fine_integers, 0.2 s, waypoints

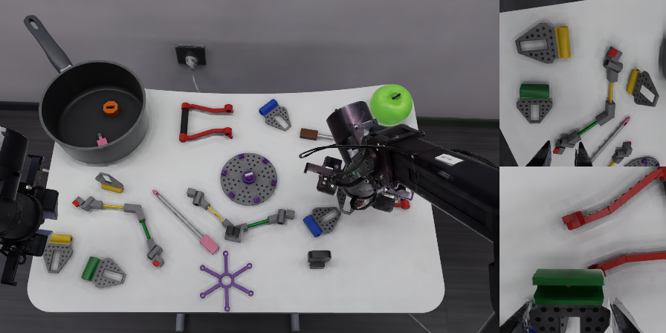R 331 -203 69, 19 -7 -98, -31 -95 1, 51. L 242 272 154, 21 -4 -98, 97 -14 21, 15. Camera 19 -13 841, 42 -2 -91, 0 -100 2
33084,-20276,6890,30483,-4796,3133,5130,24211,27158,15362,22463,19415,1944,1509

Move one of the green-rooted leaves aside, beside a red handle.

30668,-22455,6378,30106,-6646,3216,1008,24213,27184,15380,22466,19419,1952,1636
